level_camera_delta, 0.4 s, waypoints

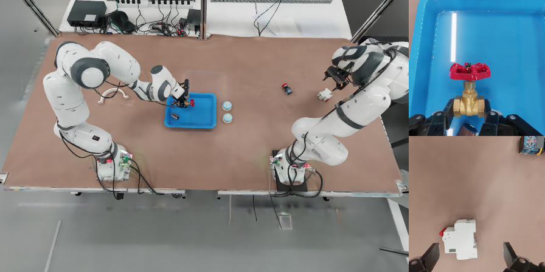R 827 1056 778, -5 100 1, -50 -3 86, 84. L -113 1126 671, 34 94 -1, 1 -1 -100, 39. Camera 1170, 1 93 37, 100 -1 0

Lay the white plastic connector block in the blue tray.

R547528502500497496500 L510520503502503500461
